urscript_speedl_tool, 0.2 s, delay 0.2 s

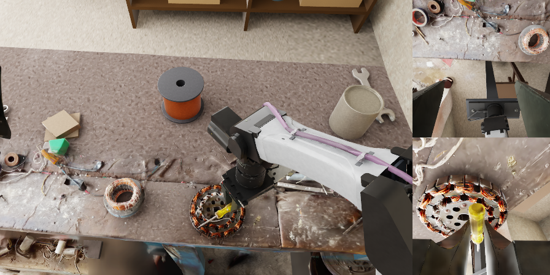R 59 656 252, 4 100 -5, 51 -6 -86, 16. L -363 396 277, 0 89 46, 100 1 -3, 87. Camera 715, 0 84 55, 100 0 0

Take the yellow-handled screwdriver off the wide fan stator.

speedl(in_tool([0.000, -0.001, -0.002, 0.01, 0.01, 0.00]), a=5) # right
rq_move(255) # right
speedl(in_tool([0.000, 0.000, 0.000, 0.00, 0.00, 0.00]), a=5) # left
rq_move(0) # left
